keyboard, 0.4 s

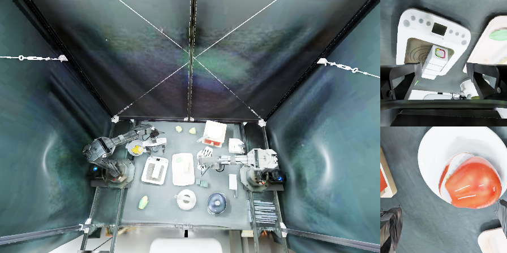R 130 1137 328, 18 91 37, -41 41 -82, 63. L -191 1112 328, 9 88 -47, 98 1 21, 63. Camera 1238, 2 90 44, 100 -2 0

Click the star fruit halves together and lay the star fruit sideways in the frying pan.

R> d17 r30 w13 i1 e14 j5 L> d7 f17 w47 i13 e8 l2
